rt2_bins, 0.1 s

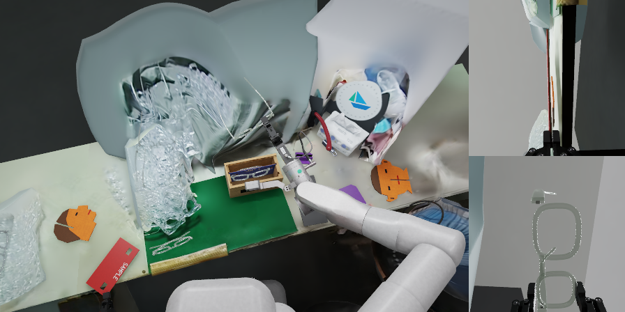R 576 -132 307, 87 44 24, -34 17 92, 46. L 160 391 14, 98 17 0, 0 1 -100, 2. Camera 73 -12 1133, 44 -2 -90, -6 -100 -1

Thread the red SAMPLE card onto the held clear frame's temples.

0 128 128 128 128 128 128 254 128 128 127 128 128 128 255
